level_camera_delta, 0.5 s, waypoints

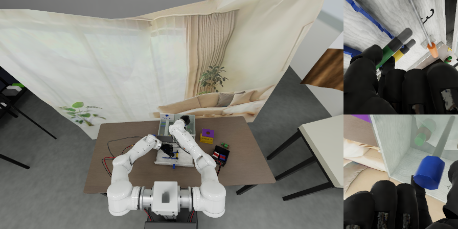R 81 1094 759, -9 98 20, -67 9 -73, 43, tips -33 -123 199, -9 -172 191, -18 -126 102, 0 -129 94, 5 -127 81. L -47 1265 551, 11 99 -6, 99 -11 -9, 12, tips -14 150 187, -6 160 181, -16 121 101, -5 122 92, 9 124 83. Camera 1317, -2 78 62, 100 3 0

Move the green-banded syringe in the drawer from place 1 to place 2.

R496470485501488495502m500500500 L500521499500498501488t500500500i500500500r500500500
